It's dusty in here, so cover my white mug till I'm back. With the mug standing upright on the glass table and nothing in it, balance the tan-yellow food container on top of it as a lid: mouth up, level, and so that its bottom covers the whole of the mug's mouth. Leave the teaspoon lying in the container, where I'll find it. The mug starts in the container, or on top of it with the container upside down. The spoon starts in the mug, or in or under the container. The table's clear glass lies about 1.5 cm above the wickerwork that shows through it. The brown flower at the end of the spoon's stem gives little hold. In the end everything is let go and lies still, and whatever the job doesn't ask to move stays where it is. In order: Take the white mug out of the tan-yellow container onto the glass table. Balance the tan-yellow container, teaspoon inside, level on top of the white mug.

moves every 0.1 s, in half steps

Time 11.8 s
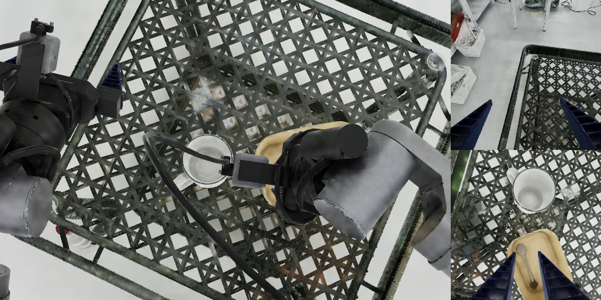C580 R515754288465593512509491599035e583679234 L446731329521557580597498476103e424698210

R564506475505476491500
R564506477505478489500
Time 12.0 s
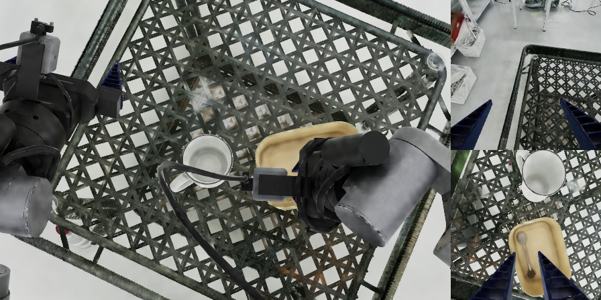C580 R522754286467594511500489599035e587676232 L446731329521557580597498476103e424698210

R554506478505480491500
R546506481503484494500
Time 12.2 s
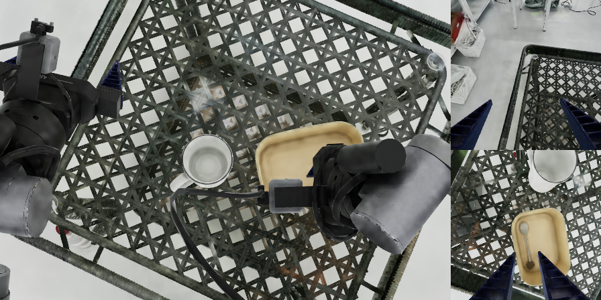C580 R528755284469595510493487599035e591674230 L446731329521557580597498476103e424698210

R541506484503488494500
R531504487504490496500
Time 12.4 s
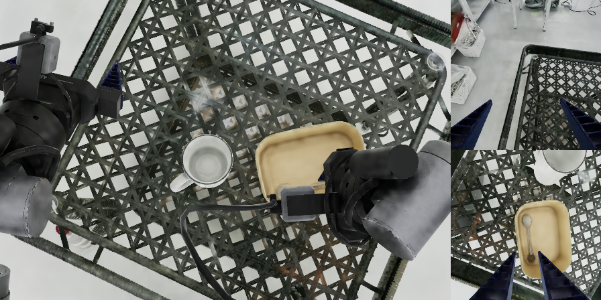C580 R532755283470595511488485598035e593672228 L446731329521557580597498476103e424698210

R525504487502490496500
R513502493500494498500e515478509
